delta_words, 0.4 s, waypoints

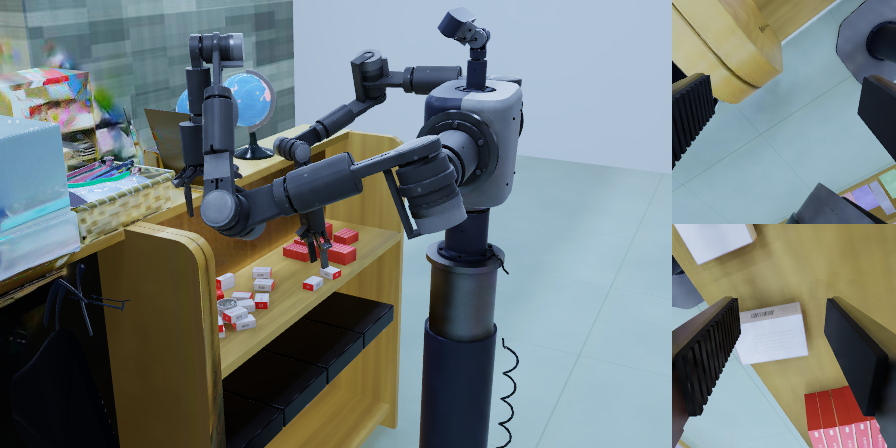R -48 832 1970, 13 99 10, -61 0 80, 47. L -263 512 1474, 2 100 0, 90 -2 43, 74. Camera 883, 0 34 94, 100 0 0

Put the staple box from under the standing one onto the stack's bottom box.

R left 43 up 8 away 9 tipnear 10 cw 26 tipleft 23 open 2 L right 0 tipaway 0
